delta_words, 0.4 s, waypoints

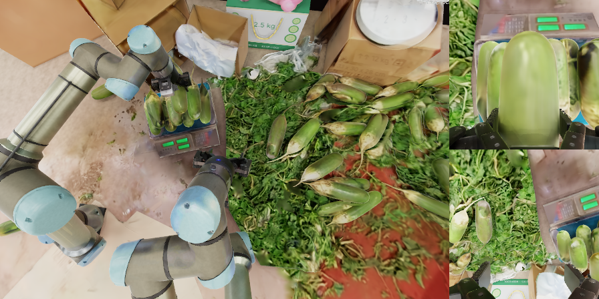R -45 600 98, 9 88 48, -98 0 18, 87. L -256 767 391, -1 100 4, -98 0 -17, 70. Camera 1029, -8 98 18, 100 8 0

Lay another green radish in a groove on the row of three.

R open 1 L down 40 tipaway 0 close 23
